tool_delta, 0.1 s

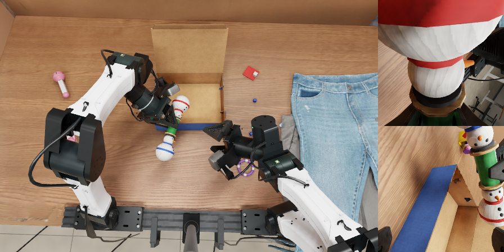R 62 773 230, -79 50 35, -32 -82 47, 78. L -50 760 269, 62 70 -37, 66 -71 -24, 23. Camera 910, 0 94 33, 100 0 0

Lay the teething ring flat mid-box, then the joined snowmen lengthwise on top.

R474474482517479516501 L500500500500500500489
